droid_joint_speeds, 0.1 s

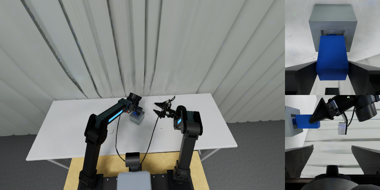R joints -10 121 47 73 -71 90, 431 -158 213, 48 88 -1, 3 -1 100, 83. L joints -30 126 98 -33 2 3, 460 -18 147, 40 -27 -88, 55 83 0, 46. Camera -97 -37 1002, 64 -3 -77, -5 -100 0

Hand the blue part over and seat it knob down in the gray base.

[0.00, 0.00, 0.00, 0.00, 0.00, 0.00, 0.01, 0.00, 0.02, -0.05, 0.08, 0.00, 0.00, 0.61]
